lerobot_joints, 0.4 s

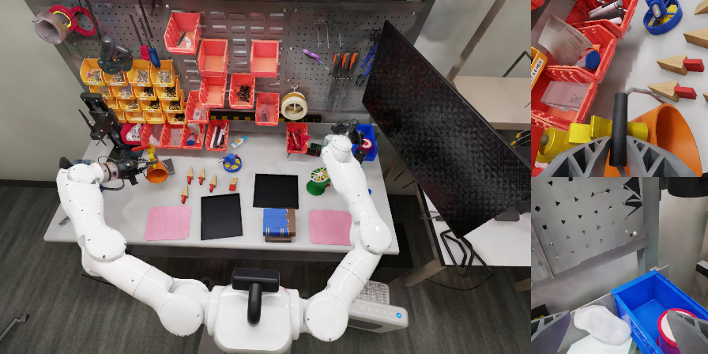R joints 9 -54 7 -60 115 23 -58, 756 -356 281, 82 -38 -42, -46 -88 -11, 66. L joints -44 -28 68 -38 -74 -31 -69, 554 517 212, 66 -44 -61, -75 -37 -55, 11. Camera -113 -34 1198, 54 3 -84, 7 -100 1
{"right_j1.pos": 9.3, "right_j2.pos": -54.0, "right_j3.pos": 6.9, "right_j4.pos": -59.9, "right_j5.pos": 114.5, "right_j6.pos": 23.4, "right_j7.pos": -58.2, "right_grip.pos": 84, "left_j1.pos": -44.1, "left_j2.pos": -27.7, "left_j3.pos": 68.3, "left_j4.pos": -38.5, "left_j5.pos": -74.3, "left_j6.pos": -31.0, "left_j7.pos": -69.3, "left_grip.pos": 14}

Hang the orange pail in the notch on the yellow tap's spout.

{"right_j1.pos": 9.3, "right_j2.pos": -54.0, "right_j3.pos": 6.9, "right_j4.pos": -59.9, "right_j5.pos": 114.5, "right_j6.pos": 23.4, "right_j7.pos": -58.2, "right_grip.pos": 84, "left_j1.pos": -42.6, "left_j2.pos": -27.8, "left_j3.pos": 68.1, "left_j4.pos": -37.4, "left_j5.pos": -75.3, "left_j6.pos": -31.1, "left_j7.pos": -70.0, "left_grip.pos": 33}
